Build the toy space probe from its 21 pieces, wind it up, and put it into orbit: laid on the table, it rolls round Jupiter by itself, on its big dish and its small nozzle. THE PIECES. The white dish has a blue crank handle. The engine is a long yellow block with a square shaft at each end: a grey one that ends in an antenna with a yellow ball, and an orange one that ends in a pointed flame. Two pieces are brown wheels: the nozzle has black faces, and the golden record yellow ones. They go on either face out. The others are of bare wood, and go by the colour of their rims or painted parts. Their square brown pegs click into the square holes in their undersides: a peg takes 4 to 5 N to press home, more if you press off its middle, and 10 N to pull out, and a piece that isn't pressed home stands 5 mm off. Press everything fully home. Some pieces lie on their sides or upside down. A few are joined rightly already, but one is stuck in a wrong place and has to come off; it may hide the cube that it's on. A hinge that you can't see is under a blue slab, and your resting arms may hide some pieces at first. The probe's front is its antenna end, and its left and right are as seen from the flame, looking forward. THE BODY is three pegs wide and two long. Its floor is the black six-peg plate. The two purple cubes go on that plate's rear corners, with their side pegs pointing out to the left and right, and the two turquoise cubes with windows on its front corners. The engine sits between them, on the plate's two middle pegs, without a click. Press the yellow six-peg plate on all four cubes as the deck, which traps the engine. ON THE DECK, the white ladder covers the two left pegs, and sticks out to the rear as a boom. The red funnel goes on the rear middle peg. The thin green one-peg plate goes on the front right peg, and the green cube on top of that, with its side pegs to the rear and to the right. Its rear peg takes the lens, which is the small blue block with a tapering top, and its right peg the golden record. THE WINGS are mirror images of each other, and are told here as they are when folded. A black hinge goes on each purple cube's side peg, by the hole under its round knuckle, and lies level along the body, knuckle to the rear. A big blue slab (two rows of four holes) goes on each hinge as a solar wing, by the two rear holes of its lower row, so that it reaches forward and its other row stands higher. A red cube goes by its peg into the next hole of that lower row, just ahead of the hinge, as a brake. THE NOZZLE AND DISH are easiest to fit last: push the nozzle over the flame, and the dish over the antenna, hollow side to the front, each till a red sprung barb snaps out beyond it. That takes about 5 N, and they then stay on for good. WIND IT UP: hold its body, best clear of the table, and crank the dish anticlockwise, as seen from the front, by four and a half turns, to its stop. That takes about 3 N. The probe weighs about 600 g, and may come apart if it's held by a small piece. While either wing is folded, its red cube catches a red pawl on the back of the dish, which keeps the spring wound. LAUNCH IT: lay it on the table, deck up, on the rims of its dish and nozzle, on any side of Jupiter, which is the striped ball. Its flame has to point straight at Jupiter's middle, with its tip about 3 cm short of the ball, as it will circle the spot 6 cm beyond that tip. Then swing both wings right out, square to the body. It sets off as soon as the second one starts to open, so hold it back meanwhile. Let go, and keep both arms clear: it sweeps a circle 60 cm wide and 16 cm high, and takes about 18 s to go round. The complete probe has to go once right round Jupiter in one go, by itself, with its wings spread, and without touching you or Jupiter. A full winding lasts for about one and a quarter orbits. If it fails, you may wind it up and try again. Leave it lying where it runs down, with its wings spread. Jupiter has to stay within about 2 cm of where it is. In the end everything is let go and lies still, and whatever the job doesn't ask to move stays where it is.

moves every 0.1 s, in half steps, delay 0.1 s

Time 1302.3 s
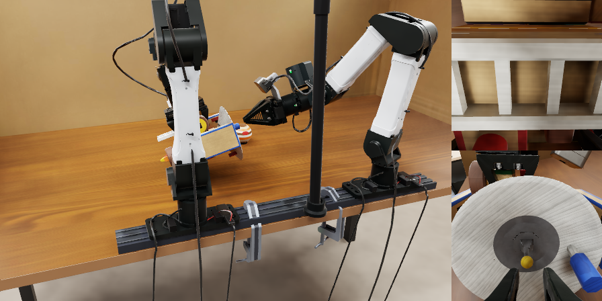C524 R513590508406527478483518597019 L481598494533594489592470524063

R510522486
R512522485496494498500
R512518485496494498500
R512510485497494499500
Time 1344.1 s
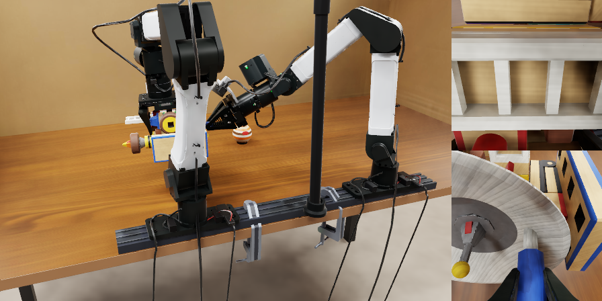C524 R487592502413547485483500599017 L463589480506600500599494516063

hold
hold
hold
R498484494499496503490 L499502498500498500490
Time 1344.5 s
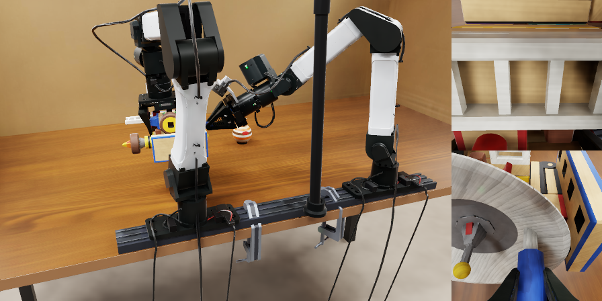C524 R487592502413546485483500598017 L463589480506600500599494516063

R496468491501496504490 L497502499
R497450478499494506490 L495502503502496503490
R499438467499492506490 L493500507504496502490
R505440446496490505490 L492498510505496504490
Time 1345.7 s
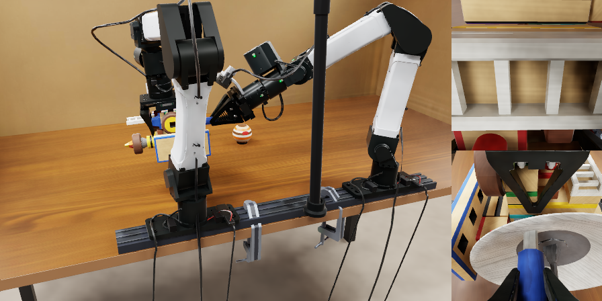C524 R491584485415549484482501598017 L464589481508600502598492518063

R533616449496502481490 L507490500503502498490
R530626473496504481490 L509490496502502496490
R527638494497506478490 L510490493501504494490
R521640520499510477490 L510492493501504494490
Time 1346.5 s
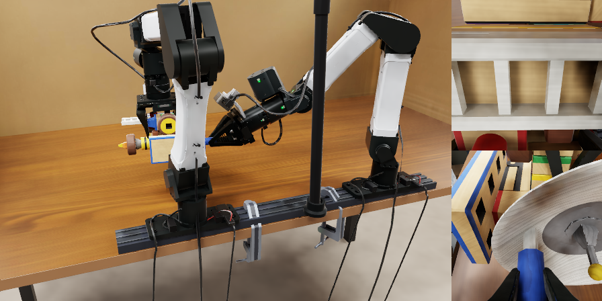C524 R490595479412541478476501597017 L461590479502600498598499521063

R500578631512530485490 L527498479494518487490
R493546643515532490490 L527498479494520487490
R483512652517534496490 L520500477493524490490
R477476648518534502490 L514500478491524494490
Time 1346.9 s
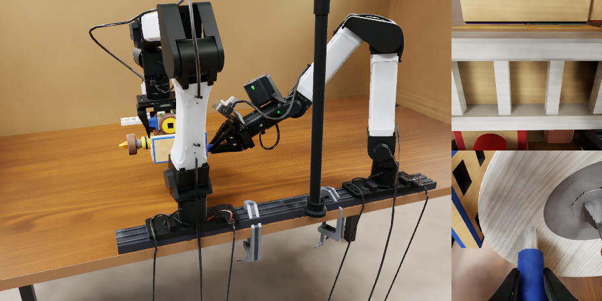C524 R490600482414543471470505595017 L461590480503600500597497526063

R470446644520532508490 L509500474491526497490
R468446631522534511490 L507502468487526499490
R466426617522532514490 L505506468487528502490
R468408606522530514490 L503506469487528502490
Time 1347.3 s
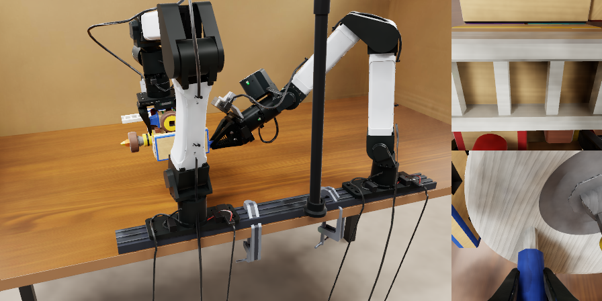C524 R490600487418546466466510594017 L461589483505600506596494529063

R471396592521530513490 L504506473488528501490
R476390575522528514490 L506504477491528501490
R483408553520528511490 L509504482493528500490
R495438528514524503490 L511500488497526499490
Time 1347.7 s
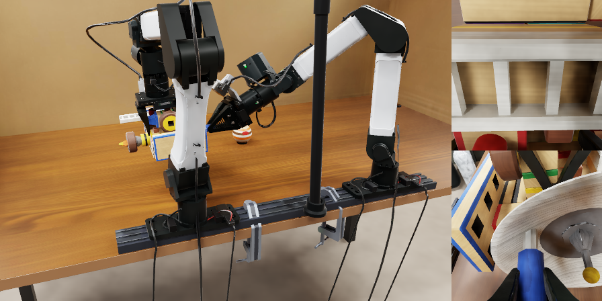C524 R489589488418545465466510593017 L461589484504600507595494531063

R498442504512522504490 L508500490498524501490
R500450483509520503490 L506498491498522501490
R505468468508516502490 L504496492499518503490
R511486456504514499490 L503496493499514503490
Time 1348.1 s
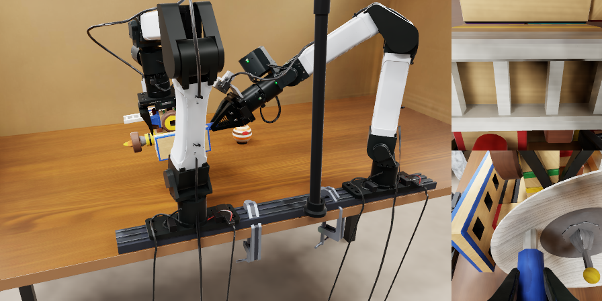C524 R491587486419551472472508596017 L463589484508599508596490525063

R515512451503512498490 L503494493499512503490
R518534449501510497490 L502494496501508504490
R516536460499506496490 L498494501503504505490
R518550466497504492490 L501494502502504503490
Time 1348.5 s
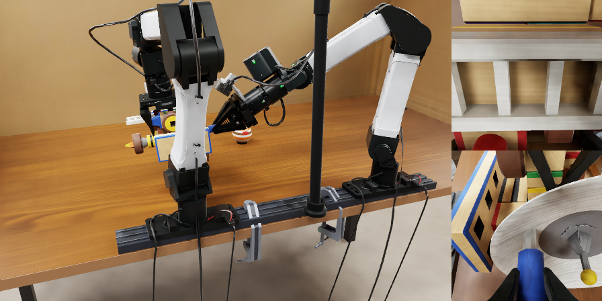C524 R492587482417552480479503598017 L464589482510599504597489520063

R520564469498504489490 L503492501
R523574470498504487490 L503492501504504502490
R525576473497502485490 L504492502
R525580480498502482490 L505490504504504499490
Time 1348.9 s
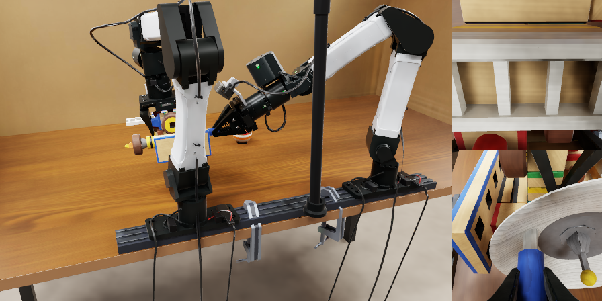C524 R492588480415550483482501598017 L464589481509600502598490519063

R525584483498502482490 L507488503
R524588486498502479490 L507488503
R525592488497504478490 L507488503
R525590490497504478490 L506490505506502498490
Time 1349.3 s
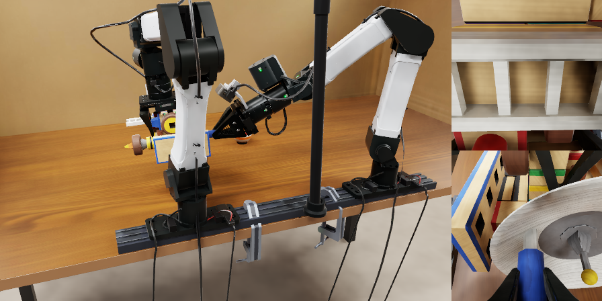C524 R492589479413547484482500598017 L464590480509600501598491518063

R525592490498504475490 L508488504506502498490
R526592492496504473490 L511486505508502497490
R526590492498504475490 L512486507508502497490
R526590492498504475490 L512486507508502497490
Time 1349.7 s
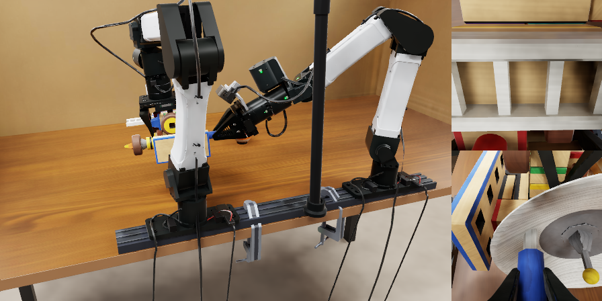C524 R493590479413547484482500598017 L464590480509600501598491517063

R524586493498504475490 L509488506506502498490
R522578493497504478490 L504490507507500500490
R520578494497504478490 L504490507507500500490
R522580493497504478490 L506490505507502500490
R522580493497504478490 L505488504507502500490
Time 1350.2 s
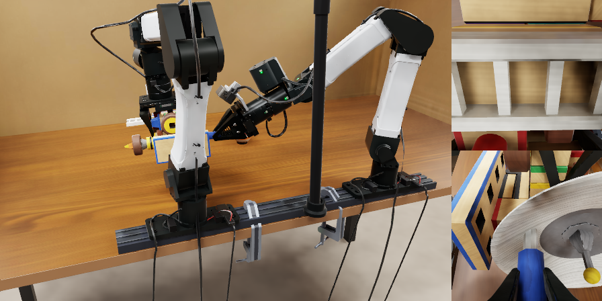C524 R493590479413547484482500598017 L464590480509600501598491517063

R522580493499504477490 L506488505507500500490
R522580493499504477490 L506488505507500500490
R522580493499504477490 L506488505507500500490
R522580493499504477490 L506488505507500500490
R523580494499504477490 L506488505507502500490
R523580494499504477490 L506488505507500500490
R523580494499504477490 L506488505507500500490
R522580493499504477490 L506488505507500500490
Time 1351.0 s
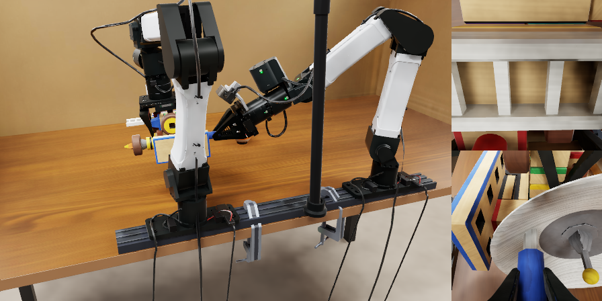C524 R493590479413547484482500598017 L464590480509600500598491517063

R522580493499504477490 L506488505507500500490
R521574495498504479490 L504488507507500500490
R521566498498504479490 L504490507506502498490
R519564499499504481490 L503492505
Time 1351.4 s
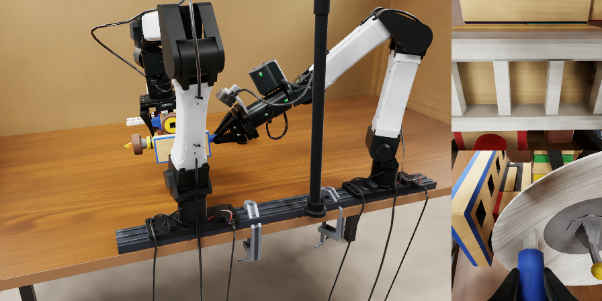C524 R493592478414548484482501598017 L464589480509600501598491518063

R518562498498504482490 L503492505
R519562499498504482490 L503492505
R519562499499504481490 L503492505
R516560499498504482490 L503492505
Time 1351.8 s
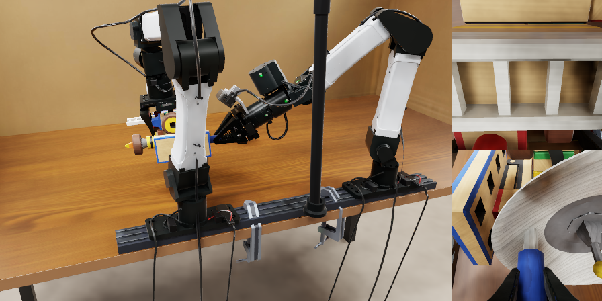C524 R493592478414548484482501598017 L464589480509600501598491518063

R516560499498504482490 L502492506
R516560499498504482490 L502492506
R516560499500504483490 L502494506
R517558500500504483490 L502494506
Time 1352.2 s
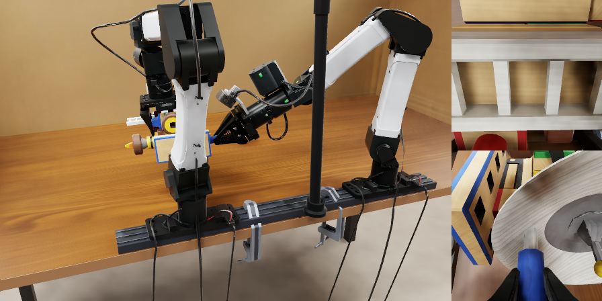C524 R493593478414549484482501598017 L464589480509600501598491518063

R516552499500504486490 L502494506
R514546500500502486490 L501494504
R514542500498502487490 L501494504
R512540499499502488490 L501494504
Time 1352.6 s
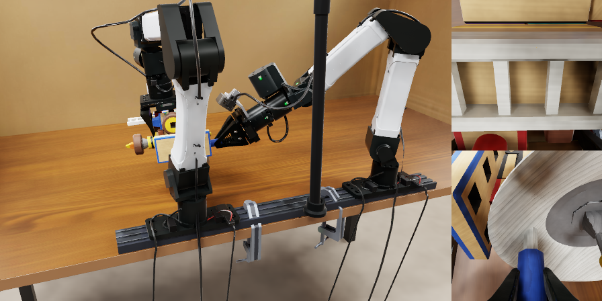C524 R494595478415550484483502598017 L464589480509600502598490517063

R513540498499502488490 L501494504
R513540498499502488490 L501494504
R513540498499502488490 L501494504
R512540499499502488490 L499494503
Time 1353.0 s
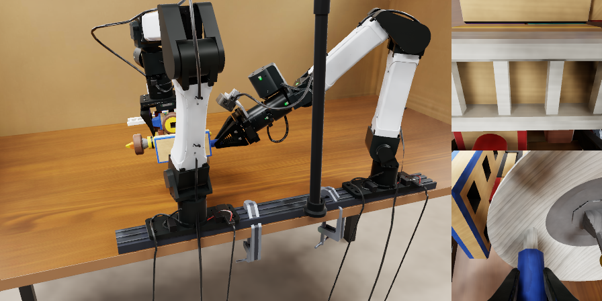C524 R494595478415551484483502598017 L464589480510600502598490517063

R512538499499502488490 L499494503
R512534499499502488490 L498494504
R511530498500502490490 L498494504
R511530498500502490490 L498494504
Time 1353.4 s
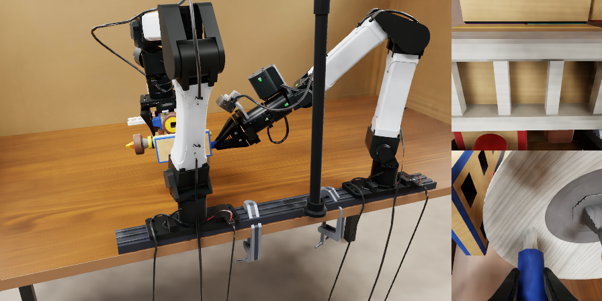C524 R494596478416551484483502599017 L465589480510600502598490516063

R511530498500502490490 L498494504
R511530498499502491490 L498494504
R511528498499502491490 L498494504
R509526499499500491490 L496496505
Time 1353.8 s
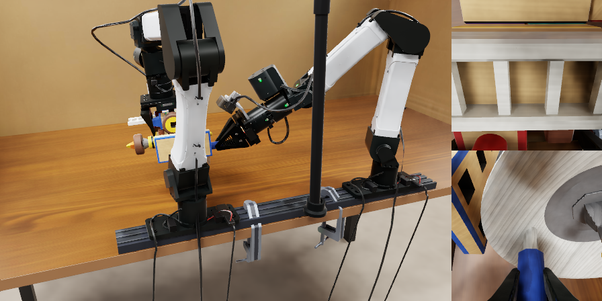C524 R494597478416552485484502599017 L465589480510599502598490516063

R508524497500500493490 L496496505
R507520496500500493490 L495498503501498504490
R505518497499498496490 L492500503
R502510496499498498490 L489502502500498507490
